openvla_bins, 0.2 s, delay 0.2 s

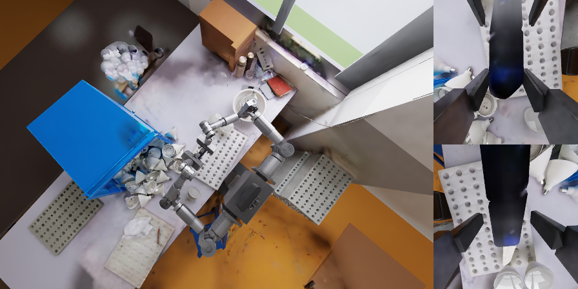R -93 39 1257, -19 33 93, -76 -65 7, 61. L -145 96 1231, 18 -11 98, 76 64 -7, 37. Camera 1511, 0 -11 -99

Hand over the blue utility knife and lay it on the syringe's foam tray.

137 115 114 128 128 129 191 128 128 128 128 128 128 0
